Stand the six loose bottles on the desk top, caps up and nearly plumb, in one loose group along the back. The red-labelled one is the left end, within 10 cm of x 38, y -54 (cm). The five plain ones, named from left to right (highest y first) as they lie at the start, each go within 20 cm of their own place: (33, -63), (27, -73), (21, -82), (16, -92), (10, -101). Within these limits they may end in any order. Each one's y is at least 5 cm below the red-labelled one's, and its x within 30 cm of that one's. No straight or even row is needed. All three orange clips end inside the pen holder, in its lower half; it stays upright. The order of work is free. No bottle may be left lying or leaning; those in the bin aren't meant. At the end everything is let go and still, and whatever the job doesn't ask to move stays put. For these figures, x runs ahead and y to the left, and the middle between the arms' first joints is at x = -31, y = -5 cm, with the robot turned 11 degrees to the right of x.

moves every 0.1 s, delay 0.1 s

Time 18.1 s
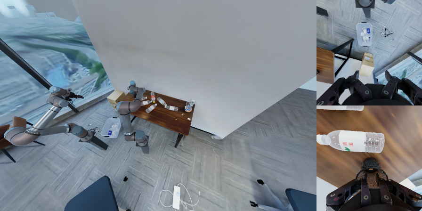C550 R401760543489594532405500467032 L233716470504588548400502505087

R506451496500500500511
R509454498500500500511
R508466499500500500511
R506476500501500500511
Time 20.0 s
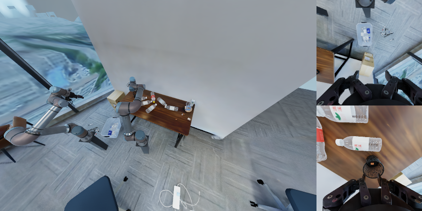C550 R409746542490594532405501468042 L233716470504588548400502505087

R629511491496504493500
R610510490496504494500
R635512480495504494500
R601509482496503495500
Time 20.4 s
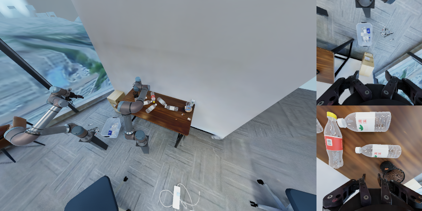C550 R433748541495595530405504471042 L233716470504588548400502505087

R630511469494504495500
R600509474496503496500
R632512456494504495500
R602510464495504496500
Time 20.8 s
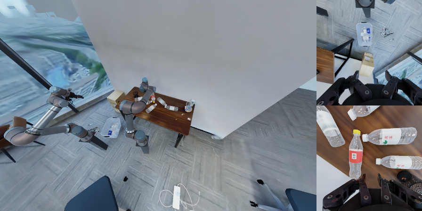C550 R461750535500596527404507473042 L233716470504588548400502505087

R633512442493505496500
R603510452494504497500
R630513428492504497500
R600510441494503498500
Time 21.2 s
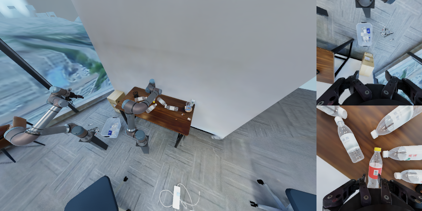C550 R489752524504598522403509476042 L233716470504588548400502505087

R623513415492504498500
R593511432494503499500
R612513404492504499500
R584511424494503499500
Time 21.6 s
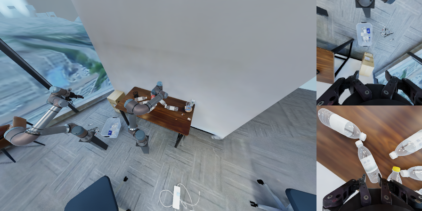C550 R519755504506599515403509479042 L233716470504588548400502505087

R598513397492504500500
R572510419494503500500
R583513394493504502500
R561510418495503502500
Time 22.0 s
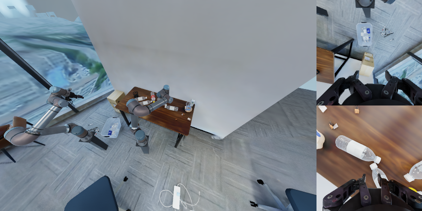C550 R538757486507599510402509481042 L233716470504588548400502505087

R568512395494504503500
R567513379494504503500
R552511399495503503500
R549512390495503503500
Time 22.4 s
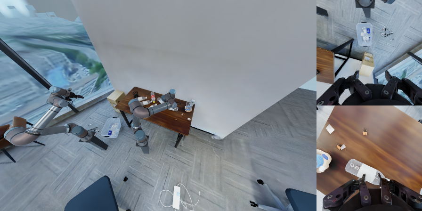C550 R556760458505600505401505484042 L233716470504588548400502505087

R541512391495503504500
R535511393495503504500
R527510404496503504500
R518508426497502504500
